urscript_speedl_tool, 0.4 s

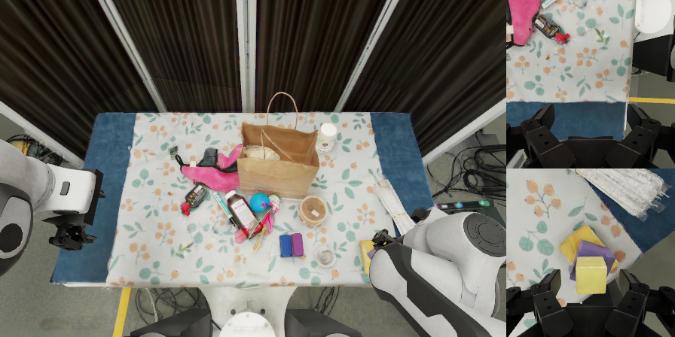R 351 757 65, 0 100 -1, 77 0 -63, 69. L -344 570 128, 0 100 0, 0 0 -100, 85. Camera 872, -1 92 38, 100 2 0

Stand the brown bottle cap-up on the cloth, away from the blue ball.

speedl(in_tool([-0.034, -0.092, -0.083, 0.04, 0.01, 0.42]), a=5) # right
rq_move(48) # right
speedl(in_tool([0.000, 0.000, 0.000, 0.00, 0.00, 0.00]), a=5) # left
rq_move(0) # left
